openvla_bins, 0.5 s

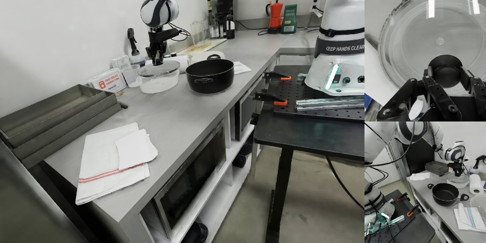R -137 -339 1104, 1 75 66, -66 50 -56, 47. Camera 439, -17 -82 -54

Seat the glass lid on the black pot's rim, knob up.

170 91 77 127 127 128 20
